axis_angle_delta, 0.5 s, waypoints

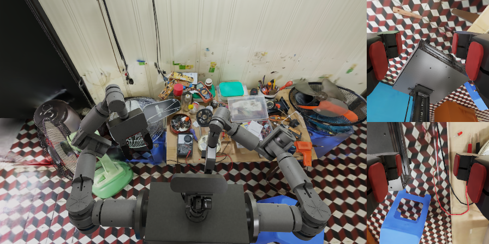R 339 -89 35, -5 0 -100, 99 -10 -5, 106. L 377 304 173, -16 -10 -98, 51 -86 0, 106. Camera -133 34 1333, 52 2 -85, 3 -100 -1

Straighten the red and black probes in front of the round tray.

right position: 0.6 -0.1 0.0; rotation: -0.01 -0.99 -0.11 0.8
left position: 0.0 0.0 0.0; rotation: 0.61 0.68 0.42 0.1
